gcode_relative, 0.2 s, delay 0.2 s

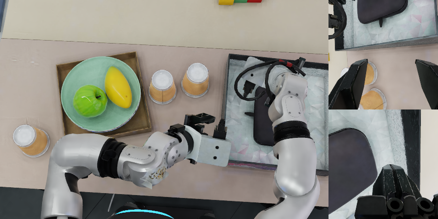R 428 -272 79, 48 -16 -86, 81 -30 50, 0. L 277 -104 128, 41 -55 -73, -83 10 -54, 56. Camera 76 -23 911, 30 2 -95, 6 -100 0

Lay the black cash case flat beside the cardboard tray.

T1 G91 G1 X0.1 Y0.3 Z0.4
T2 G91 G1 X-0.3 Y-7.4 Z0.3 A-0.3 B-1.1 C-0.3 S57.9
